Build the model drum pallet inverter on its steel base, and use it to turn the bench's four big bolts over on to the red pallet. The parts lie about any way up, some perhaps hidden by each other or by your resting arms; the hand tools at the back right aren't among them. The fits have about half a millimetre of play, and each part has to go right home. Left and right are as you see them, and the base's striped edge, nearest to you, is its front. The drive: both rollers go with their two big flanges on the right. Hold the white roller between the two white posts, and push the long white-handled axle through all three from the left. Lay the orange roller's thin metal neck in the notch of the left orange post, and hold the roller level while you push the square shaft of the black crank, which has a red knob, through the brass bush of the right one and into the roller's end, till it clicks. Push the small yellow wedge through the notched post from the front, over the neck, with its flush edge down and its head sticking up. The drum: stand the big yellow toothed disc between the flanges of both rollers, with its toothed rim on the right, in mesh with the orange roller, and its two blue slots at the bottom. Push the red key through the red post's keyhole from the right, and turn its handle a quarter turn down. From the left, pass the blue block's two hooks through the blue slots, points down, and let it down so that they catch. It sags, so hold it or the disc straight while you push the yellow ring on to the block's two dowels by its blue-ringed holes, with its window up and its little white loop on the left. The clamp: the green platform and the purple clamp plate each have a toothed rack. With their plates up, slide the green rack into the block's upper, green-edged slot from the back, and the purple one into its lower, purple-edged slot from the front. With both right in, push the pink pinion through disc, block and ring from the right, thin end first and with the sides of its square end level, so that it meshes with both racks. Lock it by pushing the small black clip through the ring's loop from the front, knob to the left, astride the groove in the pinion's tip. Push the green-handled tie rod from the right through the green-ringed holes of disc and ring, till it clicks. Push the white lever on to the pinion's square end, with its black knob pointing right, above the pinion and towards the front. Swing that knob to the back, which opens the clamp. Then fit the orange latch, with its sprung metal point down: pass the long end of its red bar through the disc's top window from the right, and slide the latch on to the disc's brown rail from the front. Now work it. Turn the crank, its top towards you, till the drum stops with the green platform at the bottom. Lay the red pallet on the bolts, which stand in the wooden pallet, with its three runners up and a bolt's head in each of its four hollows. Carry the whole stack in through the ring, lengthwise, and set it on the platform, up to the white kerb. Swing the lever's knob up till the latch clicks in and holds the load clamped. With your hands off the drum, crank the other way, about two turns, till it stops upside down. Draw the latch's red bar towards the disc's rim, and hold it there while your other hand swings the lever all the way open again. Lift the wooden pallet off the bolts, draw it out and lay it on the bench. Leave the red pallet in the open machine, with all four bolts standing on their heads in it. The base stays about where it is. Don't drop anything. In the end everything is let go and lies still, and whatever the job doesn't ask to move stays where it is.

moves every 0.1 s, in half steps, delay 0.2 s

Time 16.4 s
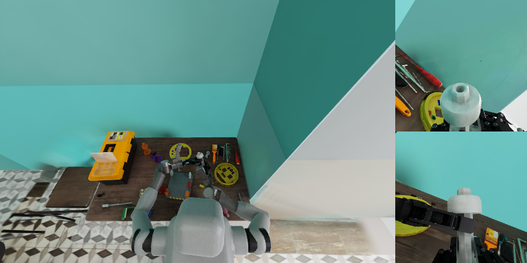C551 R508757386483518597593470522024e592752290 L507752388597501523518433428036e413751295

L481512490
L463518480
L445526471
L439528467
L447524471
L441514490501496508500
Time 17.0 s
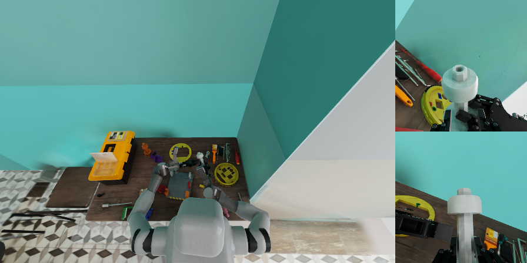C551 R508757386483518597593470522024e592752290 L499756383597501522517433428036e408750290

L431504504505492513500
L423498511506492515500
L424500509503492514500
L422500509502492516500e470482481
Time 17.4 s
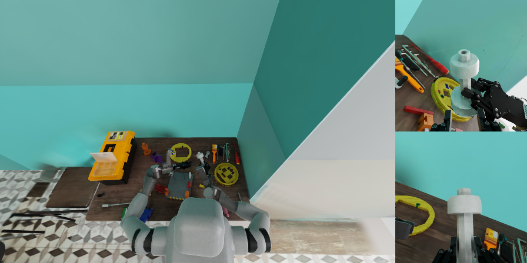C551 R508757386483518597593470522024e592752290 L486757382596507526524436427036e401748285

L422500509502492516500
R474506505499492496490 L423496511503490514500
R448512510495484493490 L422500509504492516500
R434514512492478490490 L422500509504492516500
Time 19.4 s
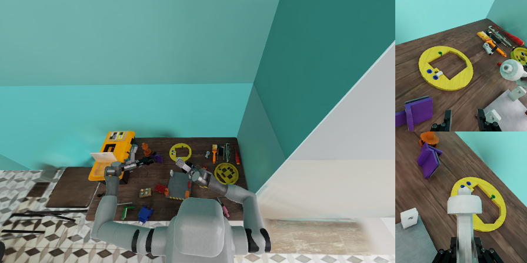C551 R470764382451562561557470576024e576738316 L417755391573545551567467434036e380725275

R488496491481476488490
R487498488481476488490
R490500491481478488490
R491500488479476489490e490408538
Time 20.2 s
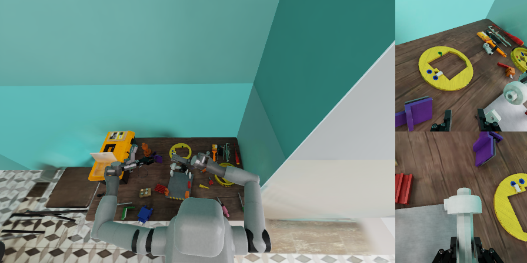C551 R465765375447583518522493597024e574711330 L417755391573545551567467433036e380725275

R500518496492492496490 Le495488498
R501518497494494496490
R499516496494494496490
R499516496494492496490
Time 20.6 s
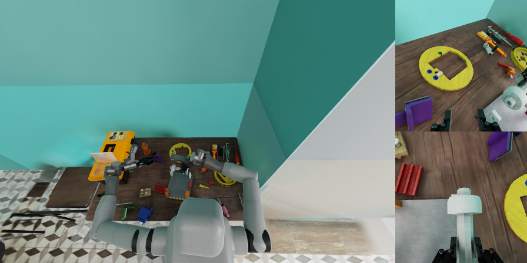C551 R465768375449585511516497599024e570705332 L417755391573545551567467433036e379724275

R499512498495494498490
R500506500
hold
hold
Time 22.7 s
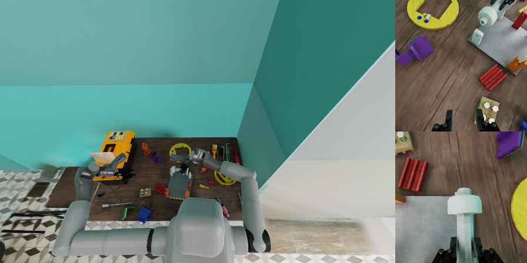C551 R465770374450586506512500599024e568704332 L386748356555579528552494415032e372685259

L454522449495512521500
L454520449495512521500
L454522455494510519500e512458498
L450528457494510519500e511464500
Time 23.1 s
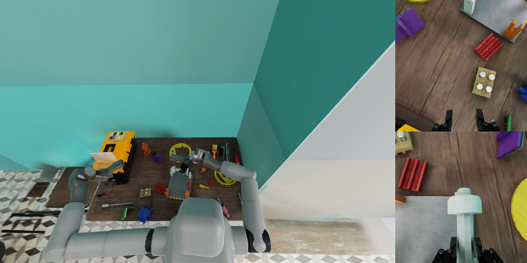C551 R465770374450586506512500599024e568704332 L377752347545587522546499411032e374676256

L448534451492512520500
L449540455494510517500
L449540461493510515500
L449542461493510515500
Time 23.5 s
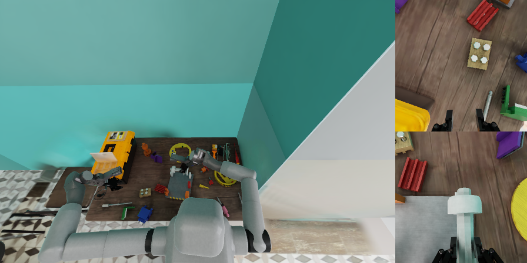C551 R465770374450586506512500599024e568704332 L367757339534593516538503408032e376671256

L450544467495510515500
L452550467494510513500
L453550470494508513500
L453550470493508511500
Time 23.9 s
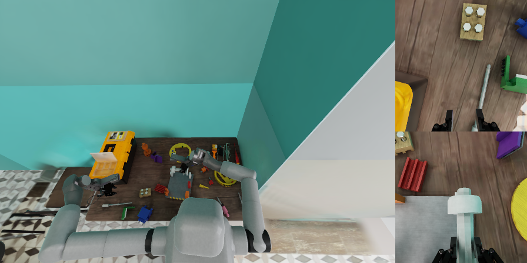C551 R465770374450586506512500599024e568704332 L356765332524596511530503405032e375672257

L454552472493508511500
L452552475493508511500e494518517
L454552474493510511500e494518517
L452550473494510513500
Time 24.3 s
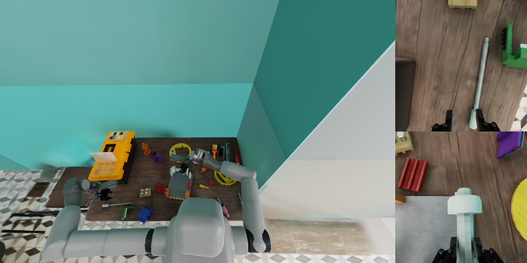C551 R465770374450586506512500599024e568704332 L345775327516599506524502403032e374676259

L458546477496508512500
L474530486496506508500
L480524486496506506500
L478522487498506507500
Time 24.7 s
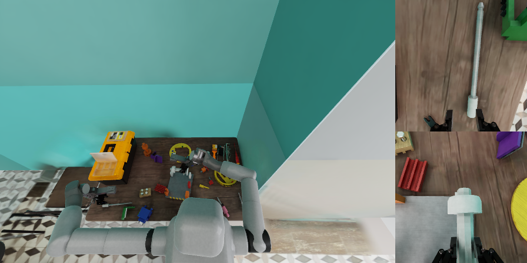C551 R465770374450586506512500599024e568704332 L336783322507600502518501402032e373679261

L479520484498504507500
L483518483496504506500
L487516488498504505500
L491514493
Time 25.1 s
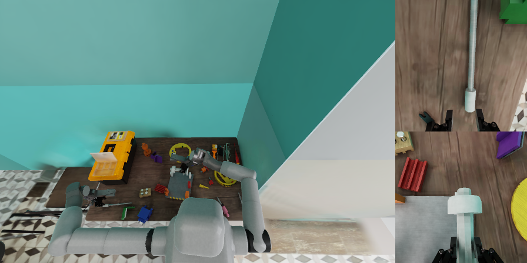C551 R465770374450586506512500599024e568704332 L331786320501600501514501401032e373680261

L491512488497502503500
L490512489
L492512490497502503500
L493512492
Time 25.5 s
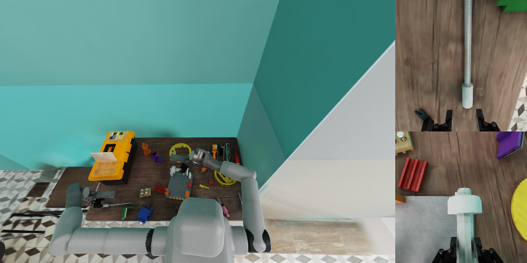C551 R465770374450587506512500599024e568704332 L329787319499600501512501401032e373681261

L498508494
L501506497
L502504499
L501504497
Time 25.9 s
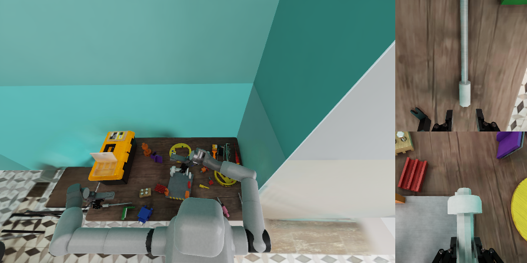C551 R465770374450587506512500599024e568704332 L328788318498600500512500401032e373682261

L502504499
L502504499
L504504499
L503504497
L501504497
L501504497
L501504497
L503504497
L504504499
L503504497
L501504497
L501504497
L501504497
L504504499
L504504499
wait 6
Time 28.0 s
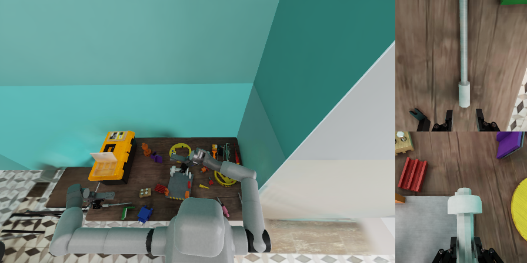C551 R465770374450587506512500599024e568704332 L328789318498600500511500401032e373683261

hold
L500518500500502500500
L501530497
L503534497
L499526498
L500518500
L499514503
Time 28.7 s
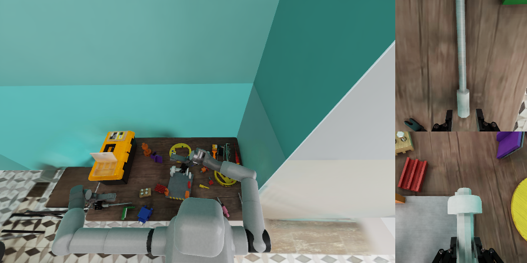C551 R465770374450587506512500599024e568704332 L329795317498600499510499401032e372686262

L498514501
L498514501
L498514501
L498514501
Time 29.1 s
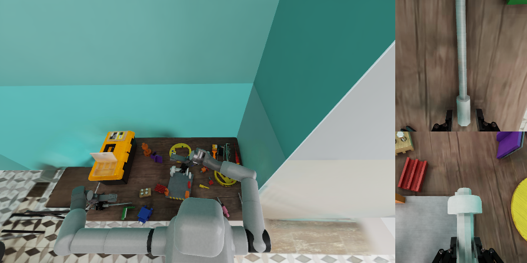C551 R465770374450587506512500599024e568704332 L329798317498600499510500401032e372689262

L498508501
L498502501502500499468
L500502500500500500469
L499500498500500500482
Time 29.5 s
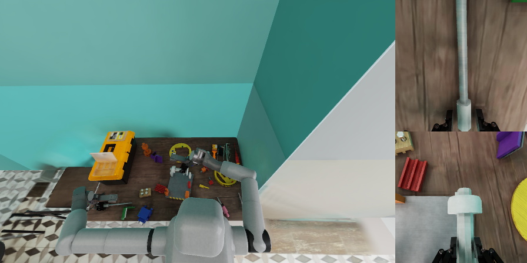C551 R465770374450587506512500599024e568704332 L328800318498600500510500401019e372691262

L499500498500500500484
L497500499500500500484
L499500498500500500484
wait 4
L518466508506502500490
L538430516515504499490
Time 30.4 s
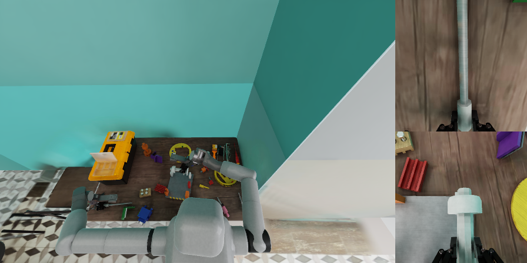C551 R465770374450587506512500599024e568704332 L328800318498600500510500401018e372687262

L553422521522508501490
L567436526526510501490
L571454529523510498490
L562464530523510498490
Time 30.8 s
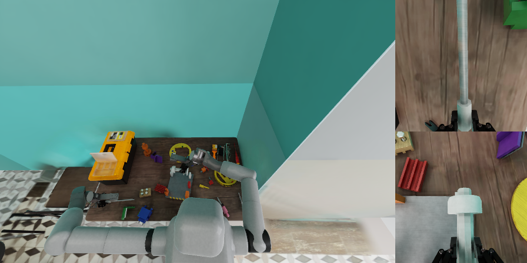C551 R465770374450587506512500599024e568704332 L339787324500599517506517402018e376672260

L554472531521508499490e509480467
L554476531521508499490e506492464
L559476544525510497490
L553478540522510496490
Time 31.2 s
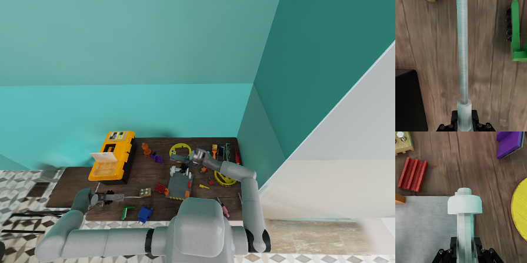C551 R465770374450587506512500599024e568704332 L352781330502595531500531405018e379664256

L551482541520510497490
L553486545521510499490
L554486544521510499490e494520477
L553492546518510498490e491530480
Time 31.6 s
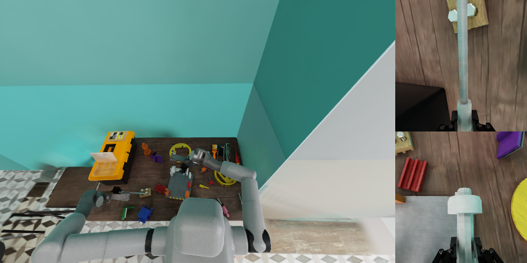C551 R465770374450587506512500599024e568704332 L362778339507589545494546411018e379665252

L555494557520510497490
L552494553518510498490
L550498554516510496490
L548502561515508499490
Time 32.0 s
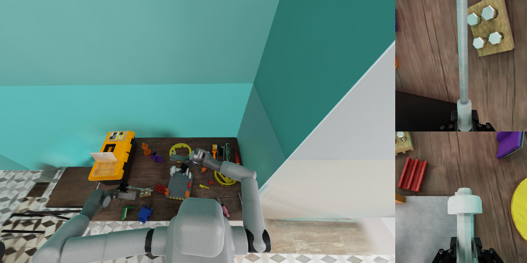C551 R465770374450587506512500599024e568704332 L373778347511583555488556418018e377670251

L547504559515508499490
L546506562512506498490
L541510564510504498490
L536508563508504499490
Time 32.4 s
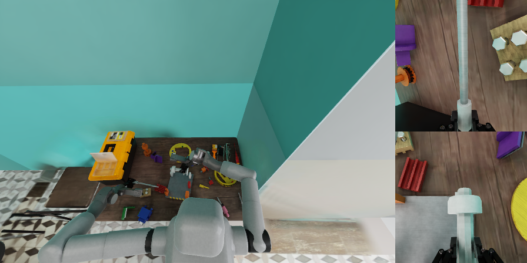C551 R465770374450587506512500599024e568704332 L382780358515578561485563424018e374678254

L530512566506500500490
L527512569506496500490
L525510563506496500490
L516504543
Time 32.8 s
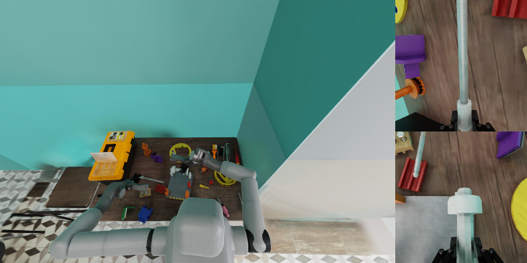C551 R465770374450587506512500599024e568704332 L389784370515576563484565426018e372689258

L510500539506496500490
L506498538506492500490
L511498534508492499490
L507496530506494500490
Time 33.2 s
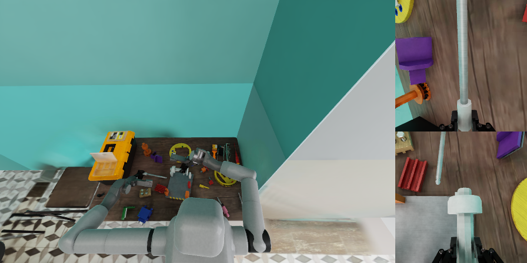C551 R465770374450587506512500599024e568704332 L391786377513574566487567427018e372697262

L506496523
L505494524504496500490
L502494523506496500490
L503496520506496500490
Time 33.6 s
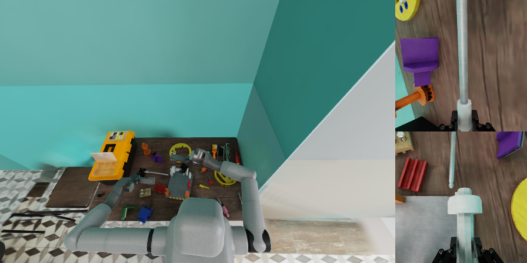C551 R465770374450587506512500599024e568704332 L393787381510573568489569428018e372701264

L501496521
L502494516
L500492513
L497492510
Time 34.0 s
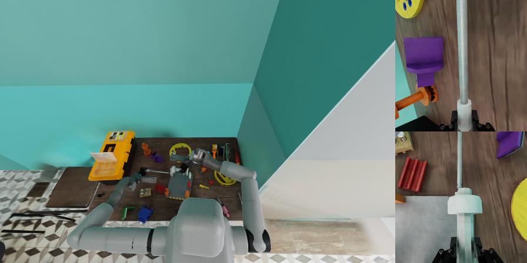C551 R465770374450587506512500599024e568704332 L394787384509571570490570429018e372704265

L498492507
L498492505
L498492505
L498492505
L498492505
L498494505
L498494505
L498496505
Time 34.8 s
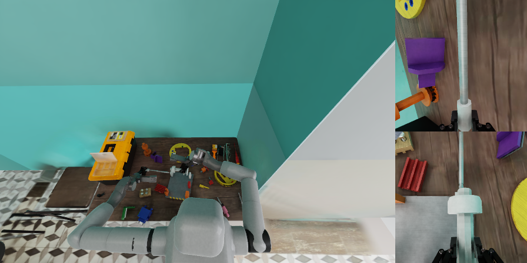C551 R465770374450587506512500599024e568704332 L394787384509571570490571430018e372704265

L497496503
L499498503
hold
hold
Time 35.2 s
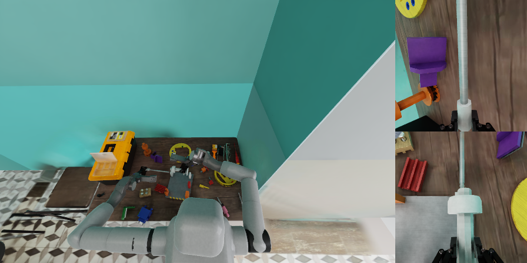C551 R465770374450587506512500599024e568704332 L393787384509571570491571430018e372704265

R503506497
R504510494499502498490
R504512492
R502512495
R501514497
R502516499
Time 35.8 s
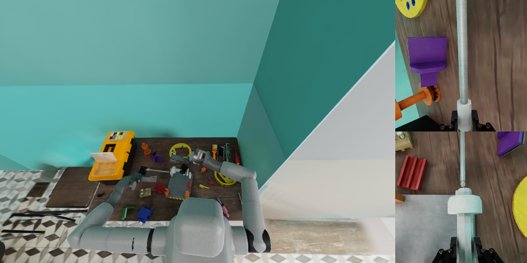C551 R465772373451587506513500599024e568705332 L393786385509571570490571430018e372704265

R503518501
R501512502
R503512501
R502514499
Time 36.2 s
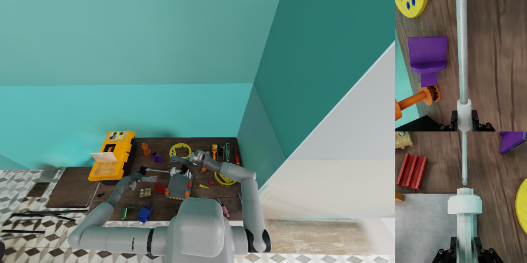C551 R466775373451587506513501599024e568706332 L393786385509571570490571430018e372704265

R502518499
R503516501
R505512502
R504510500
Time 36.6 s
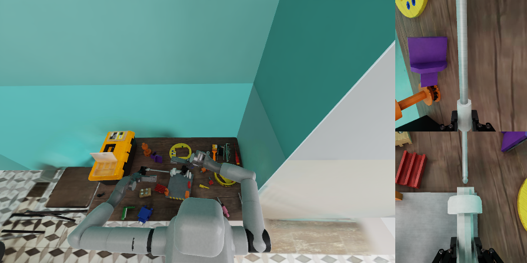C551 R466777373451587506513500599024e568707332 L393786385509571570490571430018e372704265

R506508500
R506506500
R504504500
R504502499
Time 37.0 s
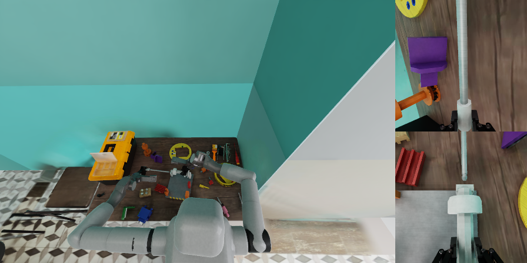C551 R467778373451587506513500599024e569708331 L393786385509571570490571430018e372704265

hold
hold
hold
hold
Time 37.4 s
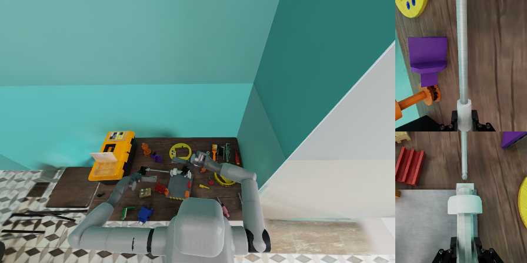C551 R467778373451587506513500599024e569708331 L393786385509571570490571430018e372704265

R501502502
R499500503
R501502502
R501506502
R500508500
R500508500
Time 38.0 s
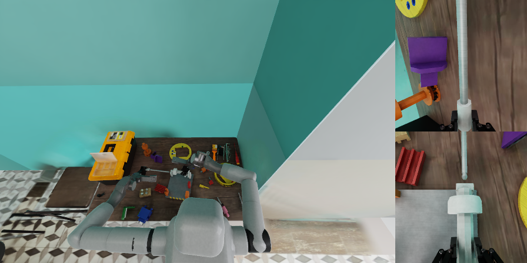C551 R467778373451587506513500599024e569708331 L393786385509571570490571430018e372704265

R501508502
R501508502
R501508502
R500508500
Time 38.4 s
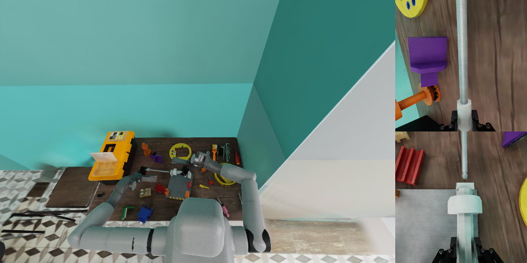C551 R467780373451587506513500599024e569709331 L393786385509571570490571430018e372704265

R500508500
R501508502
R501512502
R501516502
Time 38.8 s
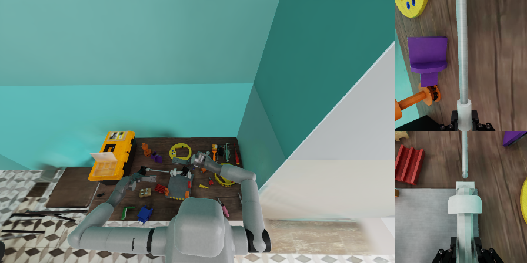C551 R467781373451587506513500599024e569709331 L393786385509571570490571430018e372704265

R500516500
R500516500
R500516500
R501514502
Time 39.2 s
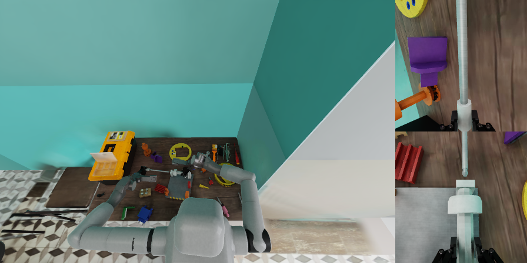C551 R467783373451587506513500599024e568710331 L393786385509571570490571430018e372704265

R501508502
R501504502
hold
hold
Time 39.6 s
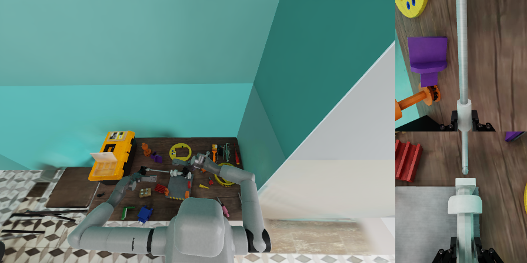C551 R467785374451587506513500599024e568711331 L393786385509571570490571430018e372704265

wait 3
L500502500
L502504499
L506504500
L512502498
L511502496
L511502496
L508504497
L509504497
